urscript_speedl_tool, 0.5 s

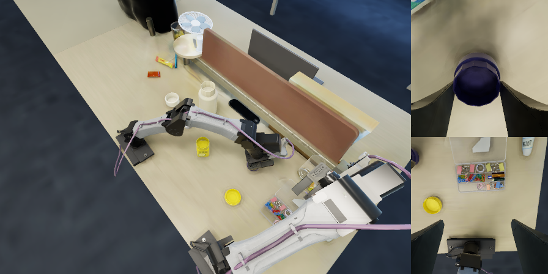R 289 568 122, 36 89 29, 61 2 -79, 87. L 209 837 362, 42 91 3, 7 0 -100, 57. Camera 877, -1 86 51, 100 1 0

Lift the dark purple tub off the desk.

speedl(in_tool([-0.005, -0.107, 0.034, 0.50, 0.25, -0.04]), a=5) # right
rq_move(0) # right
speedl(in_tool([0.029, -0.004, -0.087, -0.04, 0.01, -0.07]), a=5) # left
rq_move(208) # left
